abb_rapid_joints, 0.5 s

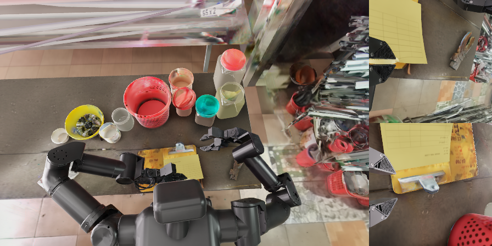R joints -16 -49 18 -128 -1 47 76, 384 -143 109, 7 61 -79, 100 -9 2, 40. L joints 73 131 42 -144 78 12 10, 197 -32 93, -2 -72 -69, -98 -11 15, 8. Camera 62 -18 1208, 38 -2 -92, -5 -100 1
T_ROB_R: MoveAbsJ [-15.7,-49.3,18.2,-127.6,-0.7,46.8,75.6], vmax, fine, tool0;
T_ROB_R: g_MoveTo 40.3;
T_ROB_L: MoveAbsJ [73.3,131.4,41.5,-143.8,78.3,12.4,10.4], vmax, fine, tool0;
T_ROB_L: g_MoveTo 8.0;

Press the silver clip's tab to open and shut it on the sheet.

T_ROB_R: MoveAbsJ [-35.0,-41.2,36.2,-115.6,5.5,43.2,83.6], vmax, fine, tool0;
T_ROB_R: g_MoveTo 39.8;
T_ROB_L: MoveAbsJ [84.3,135.1,39.6,-136.6,70.7,8.3,12.0], vmax, fine, tool0;
T_ROB_L: g_MoveTo 0.0;
